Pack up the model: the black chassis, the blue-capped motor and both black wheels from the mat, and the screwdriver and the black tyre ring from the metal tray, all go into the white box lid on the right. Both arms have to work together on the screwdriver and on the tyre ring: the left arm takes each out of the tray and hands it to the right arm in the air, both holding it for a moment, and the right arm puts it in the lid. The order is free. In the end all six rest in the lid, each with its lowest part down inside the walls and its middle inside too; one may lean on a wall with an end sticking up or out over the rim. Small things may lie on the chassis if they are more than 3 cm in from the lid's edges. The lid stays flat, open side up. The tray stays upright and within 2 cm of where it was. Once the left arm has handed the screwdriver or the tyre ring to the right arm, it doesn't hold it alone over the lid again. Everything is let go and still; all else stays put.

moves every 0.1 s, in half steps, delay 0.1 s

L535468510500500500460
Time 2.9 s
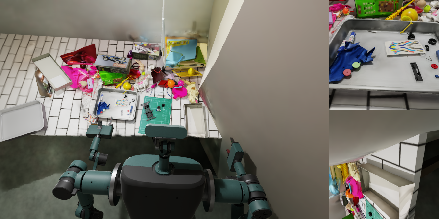C570 R610789296505565576496576435086e590763172 L405797343506536593600497494086e400779203

R500496502 L571434517500500500460
R500496502 L580424521500500500473
L580422523502502500491
L545456513
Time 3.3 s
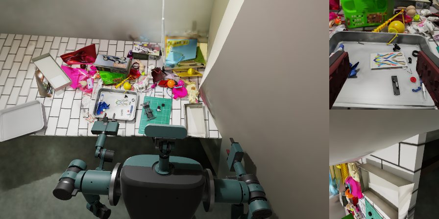C570 R610789296505565576496576435086e590763172 L418785347506536593600497495048e411783209

L512486505
hold
hold
hold
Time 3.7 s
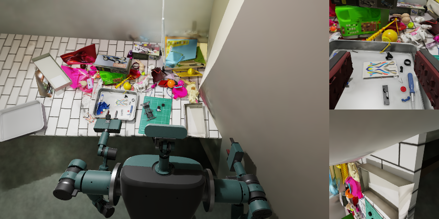C570 R610789296505565576496576435086e590763172 L422780348506535594600497494046e416785213

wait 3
L506504502498500500500e506502504
L523520511494500498500e515504515
L543540521488502497500e522508531
L564556532484504497500e531510546
L581568539480506497500e538510558
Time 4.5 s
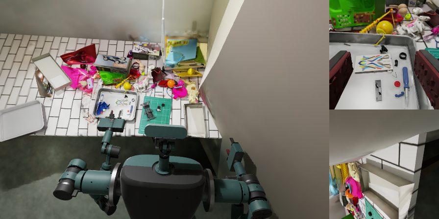C570 R610789296505565576496576435086e590763172 L428787351508541591600496493046e419785218

L593572540478506497500e545508567
L607574543474506498500e551504577
L615570543472506500500e554498585
L619560540474508502500e556492589
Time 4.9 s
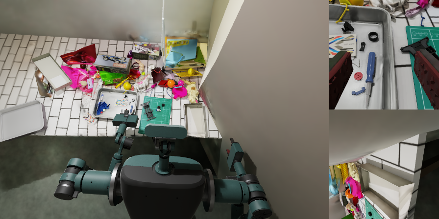C570 R610789296505565576496576435086e590763172 L450804359513558581599493490046e429787232

L616548532474508502500e554484585
L616540526474508504500e556478587
L608528521476508508500e554472583
L595518516479508509500e549468577
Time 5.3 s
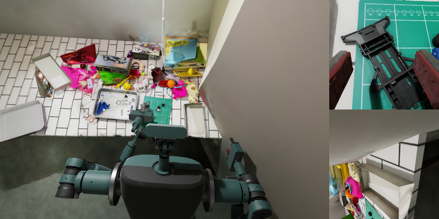C570 R610789296505565576496576435086e590763172 L477816365515575565599494485046e441782252

L583508511481506509500e545466567
L569500506485504509500e538466556
L554496502489506509500e531470544
L536494500492504507500e522478531
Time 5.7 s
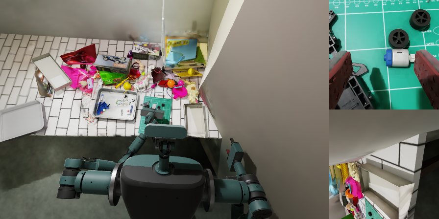C570 R610789296505565576496576435086e590763172 L491818366512583555598498481046e449777263

L522496499496502504500e513486517
L508498501e505494508
hold
hold
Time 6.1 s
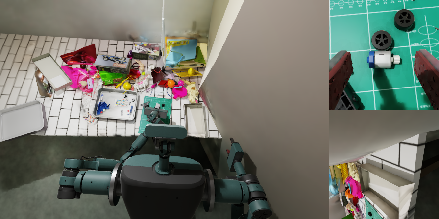C570 R610789296505565576496576435086e590763172 L495817366511584553598500479046e451774266

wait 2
L500508502
L500516506500498500500
L500518506
L500516506500498500500
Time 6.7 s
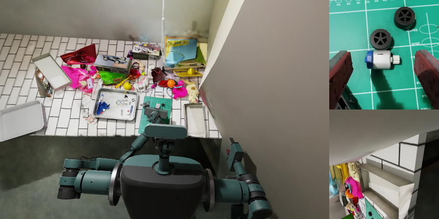C570 R610789296505565576496576435086e590763172 L496819366511585552598500480046e451774267

L500514506
L500512506500498500500
L500512502
L500510502
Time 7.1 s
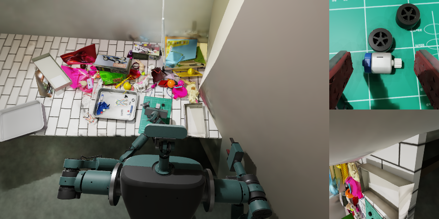C570 R610789296505565576496576435086e590763172 L496822367510585552598500482046e451774268

L500510500
L500510500
L500508500
L498508500
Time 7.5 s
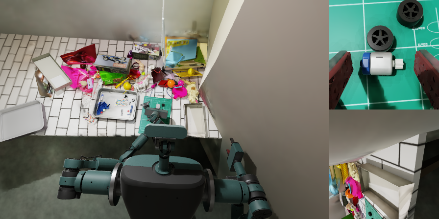C570 R610789296505565576496576435086e590763172 L496824367510585552598500482046e451774268

L500510500
L500508500
L500508500
L500508502
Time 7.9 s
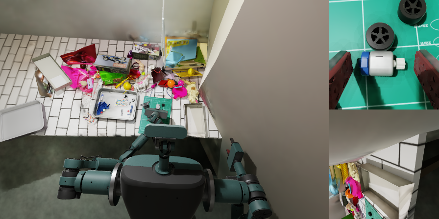C570 R610789296505565576496576435086e590763172 L496826367510585552598500482046e450774268

L500510500
L500508500
L500508500
L500506500
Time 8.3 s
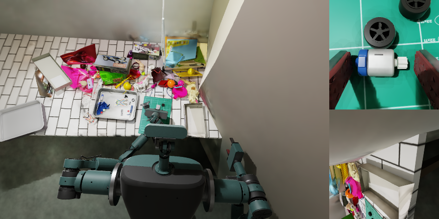C570 R610789296505565576496576435086e590763172 L496828367510585552598500482046e450775268

hold
hold
hold
L500498500500500500460
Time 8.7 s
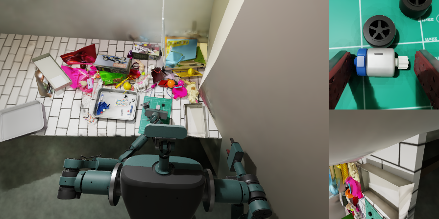C570 R610789296505565576496576435086e590763172 L496829367510585552598500482046e450775268

L500500500500500500460
L500500500500500500464
L500498500500500500464
L500500500500500500464
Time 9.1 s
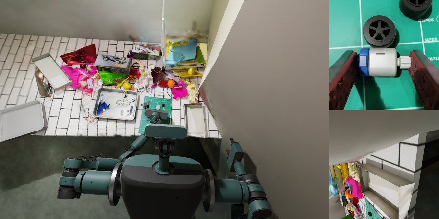C570 R610789296505565576496576435086e590763172 L496828367510585552598500482037e451774268

L519472491
L539444479
L550432475
L548434475
L527464486
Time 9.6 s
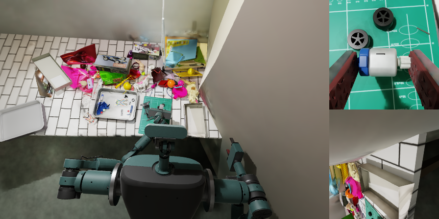C570 R610789296505565576496576435086e590763172 L503817364510584553598500482037e455772267

L506492498
hold
hold
hold
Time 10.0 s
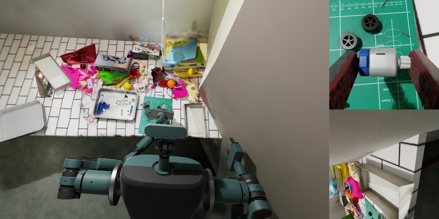C570 R610789296505565576496576435086e590763172 L506814363510584553598500482037e458769267

hold
L522498495500508500490e504496504
L577498481498530498490e511488511
L640498459498558498490e518478523
L676496434500574498490e522470529
L685496412500582498490e526462532
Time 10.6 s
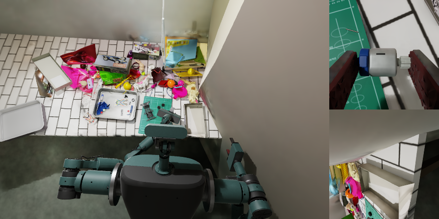C570 R610789296505565576496576435086e590763172 L526815355525585546588499453037e460767269

L662496401500580500490e526460530
L632498403502570500490e524462528
L593500422502554500490e517470521
L553500452502532500490e511480511
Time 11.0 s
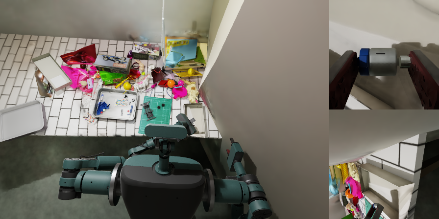C570 R610789296505565576496576435086e590763172 L558815335546585526550499413037e464760274

L517498485502510498490e504494504
hold
hold
hold
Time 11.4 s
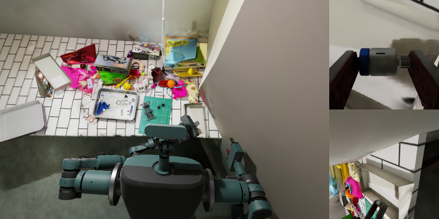C570 R610789296505565576496576435086e590763172 L563814332549584522541500409037e466758276

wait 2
L500510500
L500518500
L500520500
L500518500
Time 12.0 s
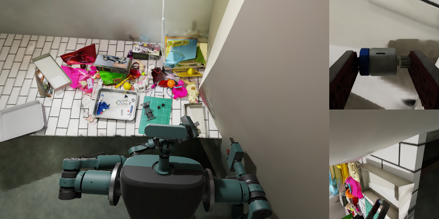C570 R610789296505565576496576435086e590763172 L563818331549584522541500409037e465758276

L500516502
L500516500
L500512500
L500510500
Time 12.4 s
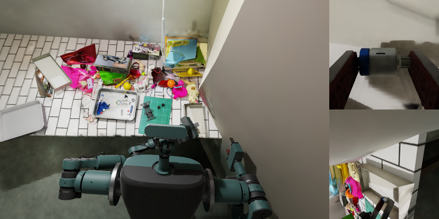C570 R610789296505565576496576435086e590763172 L563821331549584522541500409037e465758276

L500510500
L500510500
L500510500
L500508502
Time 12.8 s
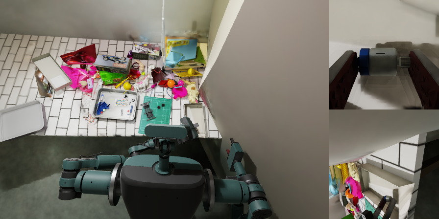C570 R610789296505565576496576435086e590763172 L563823331549584522541500409037e465758276

L498508502
L500508500
L500508500
L500508500
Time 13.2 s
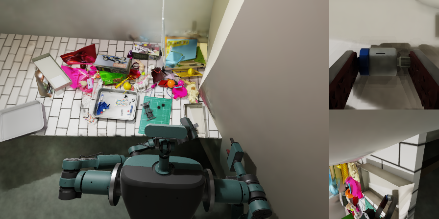C570 R610789296505565576496576435086e590763172 L563825331549585522541500409037e465758277

L500508502
L500508500
L500508500
L500508500
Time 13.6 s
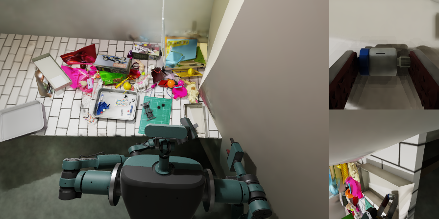C570 R610789296505565576496576435086e590763172 L563827331549585522541500409037e465757277

L500504500
hold
Le497498510
Le497498510
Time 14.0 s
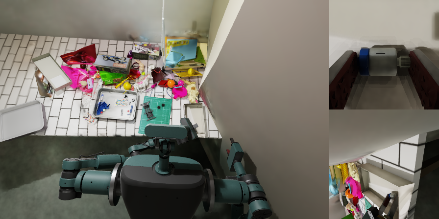C570 R610789296505565576496576435086e590763172 L563827331549585522541500409037e465757277

hold
hold
hold
hold
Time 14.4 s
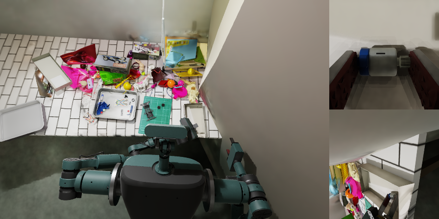C570 R610789296505565576496576435086e590763172 L563827331549585522541500409037e464757278

hold
hold
L500500502500500500514
L500502500500500500507
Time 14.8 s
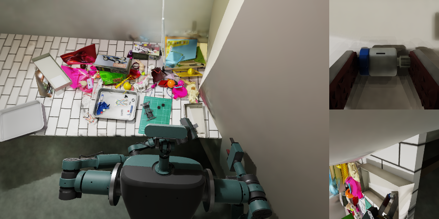C570 R610789296505565576496576435086e590763172 L563827331549585522541500409038e464757278

L500500500
hold
hold
hold
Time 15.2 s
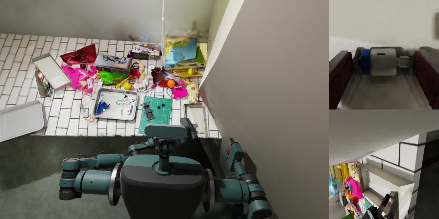C570 R610789296505565576496576435086e590763172 L563827331549585522541500409044e464758278

hold
L488454495
L475408488
L471396484
L469402484
L481444491
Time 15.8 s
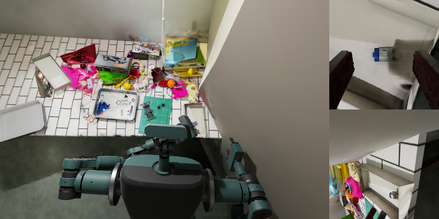C570 R610789296505565576496576435086e590763172 L558808330549584523541500409044e462762274

L496488496
hold
hold
hold
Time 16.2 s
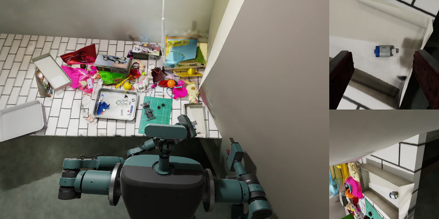C570 R610789296505565576496576435086e590763172 L557804329549584523541500409044e462763274

hold
L487508511498498502500e496500504
L451530543496492504500e481510513
L403556583494486506500e460522525
L359566617494480506500e442528534
L329560638494476506500e433528541
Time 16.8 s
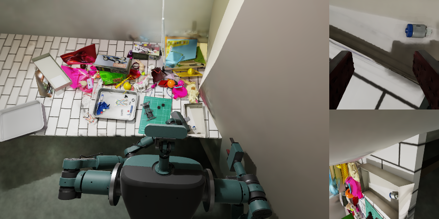C570 R610789296505565576496576435086e590763172 L542813341545586523548498412044e456766277

L315544642498474506500e431522543
L324526628500474504500e436516536
L349510604502478502500e446510530
L406502564502486500500e465506518
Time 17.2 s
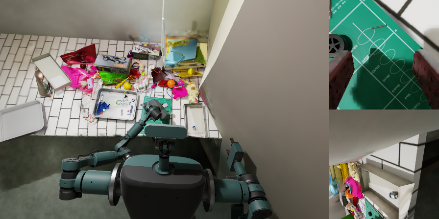C570 R610789296505565576496576435086e590763172 L505821368537588529563499422044e443771284

L464500524502494500500e486502507
L494498504
hold
hold
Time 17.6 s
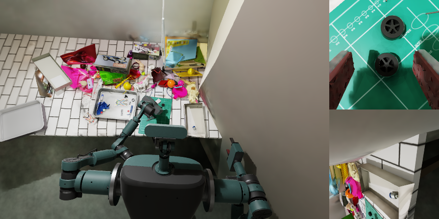C570 R610789296505565576496576435086e590763172 L496821374535588531566500425044e439771286

hold
L500506500500500500494
L500510500500500500494
L500512498
L500510498
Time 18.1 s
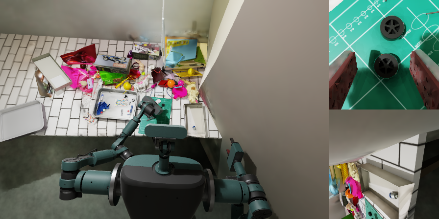C570 R610789296505565576496576435086e590763172 L497822374536588531566500425039e439771286

L502510498
L502510500
L500508500
L500508500e512498493
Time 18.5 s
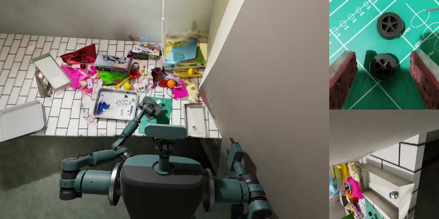C570 R610789296505565576496576435086e590763172 L497824374536588531566500425039e439772286

L500508498e512498493
L502508498
L502510498
L502510498
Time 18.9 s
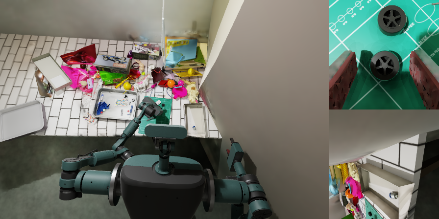C570 R610789296505565576496576435086e590763172 L497826374535588531566500425039e440772285

L500508500
L500508500
L500506500
hold
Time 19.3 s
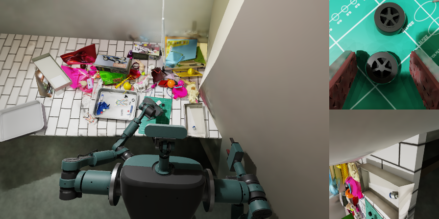C570 R610789296505565576496576435086e590763172 L497827373535588531566500425039e440772285

hold
hold
hold
L500500500500500500461
L500500500500500500461
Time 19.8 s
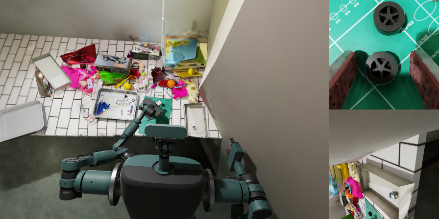C570 R610789296505565576496576435086e590763172 L497828373535588531566500425031e440772285

L500500500500500500477
L500500500500500500479
L500500500500500500479
L500500500500500500479
L525462482
L548424465
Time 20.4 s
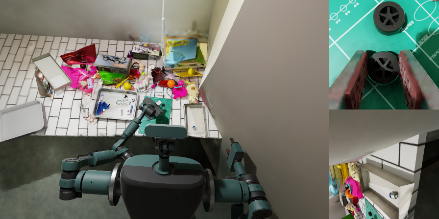C570 R610789296505565576496576435086e590763172 L498826372535588531566501425022e442771284

L557414456
L555416458
L534452474
L508490493
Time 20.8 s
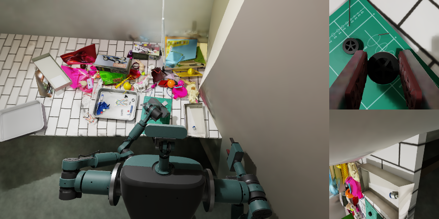C570 R610789296505565576496576435086e590763172 L510808365536587532566500425022e449769281

hold
hold
hold
L525506486498504500490e508496497
L587514448498514500490e527488490
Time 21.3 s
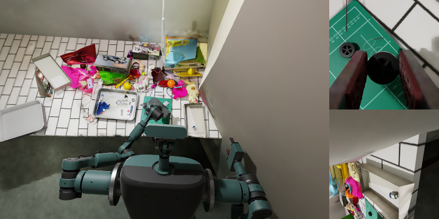C570 R610789296505565576496576435086e590763172 L511810364535588531565500424022e452767280

L648520404498526500490e547478479
L682518372498532500490e560468474
L670510367500532500490e558462474
L635498385502526498490e549466477
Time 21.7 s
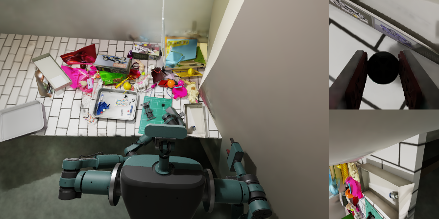C570 R610789296505565576496576435086e590763172 L541813343540589523550499414022e459764276

L585496424502516498490e531476484
L532498470502506500490e514490493
L506500496
hold
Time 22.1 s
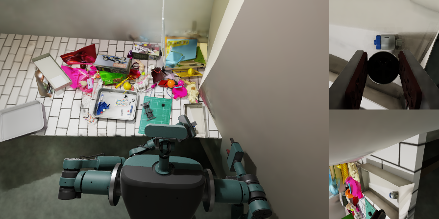C570 R610789296505565576496576435086e590763172 L556812330543588520541500409022e466759273

hold
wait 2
L500510500
L500520500
L500522500
